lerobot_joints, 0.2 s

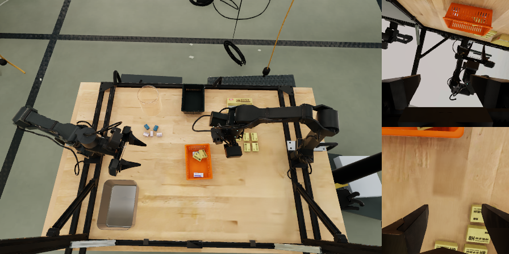R joints -9 101 74 -58 -3 -16, 43 -126 88, -2 11 -99, 99 13 -1, 50. L joints -20 20 14 -6 -11 -17, -57 211 201, -15 -97 -21, 96 -10 -25, 80. Camera -295 25 1009, 40 0 -92, 2 -100 0
{"right_j1.pos": -9.1, "right_j2.pos": 100.6, "right_j3.pos": 74.3, "right_j4.pos": -58.0, "right_j5.pos": -3.3, "right_j6.pos": -16.1, "right_grip.pos": 62, "left_j1.pos": -19.5, "left_j2.pos": 20.4, "left_j3.pos": 14.1, "left_j4.pos": -6.2, "left_j5.pos": -11.0, "left_j6.pos": -17.4, "left_grip.pos": 100}

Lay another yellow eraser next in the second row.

{"right_j1.pos": -5.8, "right_j2.pos": 110.6, "right_j3.pos": 89.1, "right_j4.pos": -65.5, "right_j5.pos": -1.4, "right_j6.pos": -16.9, "right_grip.pos": 63, "left_j1.pos": -19.5, "left_j2.pos": 20.4, "left_j3.pos": 14.1, "left_j4.pos": -6.2, "left_j5.pos": -11.0, "left_j6.pos": -17.4, "left_grip.pos": 100}
